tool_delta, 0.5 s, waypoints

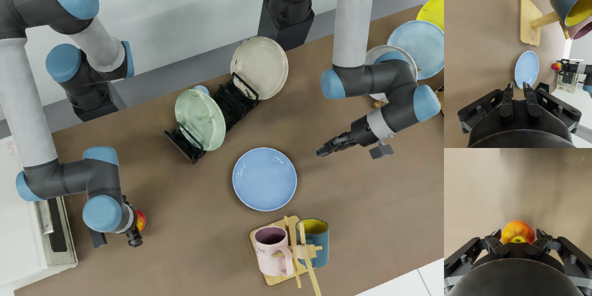R -257 1044 69, 0 100 0, -40 0 92, 85. L 295 957 260, -65 73 -23, -68 -69 -25, 22. Camera 1078, 0 96 27, 100 0 0

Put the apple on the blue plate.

R500500504500500500500 L500500500500500500501
